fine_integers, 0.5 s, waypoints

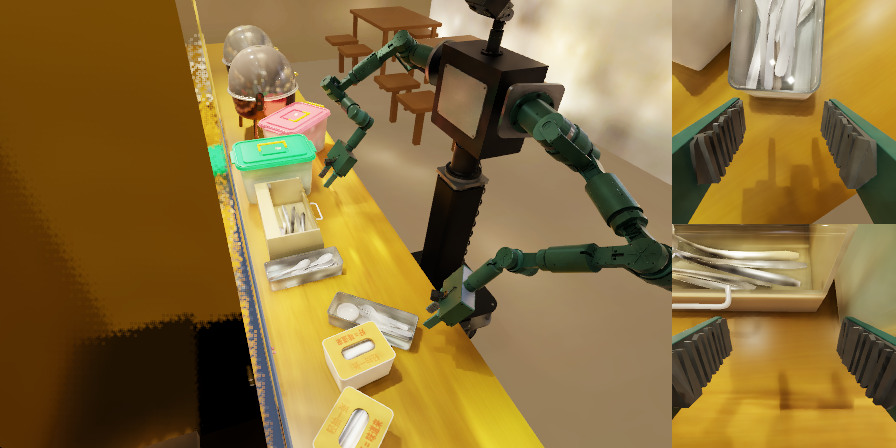R 438 -257 142, 61 -2 -79, -1 -100 1, 71. L 335 489 108, 42 -22 -88, -58 -81 -8, 52. Camera 802 1058 1012, -23 -74 -63, -95 30 0
43820,-25723,14187,29558,-150,10145,7129,33511,48928,10757,28232,-9456,7428,5247

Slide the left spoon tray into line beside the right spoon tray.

43828,-25721,14196,29557,-154,10151,7188,32979,50985,10776,28014,-9854,7405,5227
